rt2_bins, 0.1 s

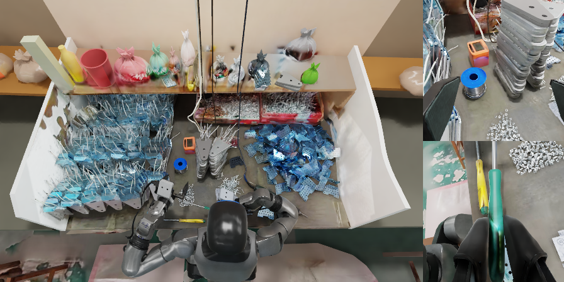R 142 37 85, -10 81 -58, 94 -12 -32, 13. L 224 195 199, 89 -31 -33, -32 -95 2, 82. Camera -107 45 1157, 47 2 -88, 4 -100 0

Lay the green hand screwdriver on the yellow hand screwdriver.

0 128 132 127 126 126 129 255 128 128 128 128 128 128 0
